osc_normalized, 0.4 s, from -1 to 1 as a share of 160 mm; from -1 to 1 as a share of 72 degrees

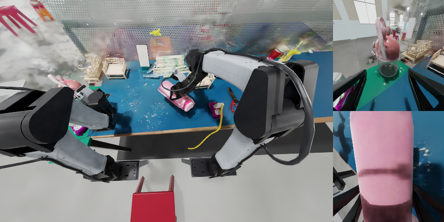R 356 -76 97, -3 46 -89, 59 -71 -39, 86. L 350 403 110, 54 83 -12, 84 -54 -1, 88. Camera 52 -4 554, 42 -3 -91, -4 -100 1

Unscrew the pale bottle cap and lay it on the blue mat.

[-0.041, 0.166, 0.038, 0.060, 0.163, -0.142, 0.08, -0.025, -0.133, 0.225, 0.012, 0.168, -0.118, -0.80]
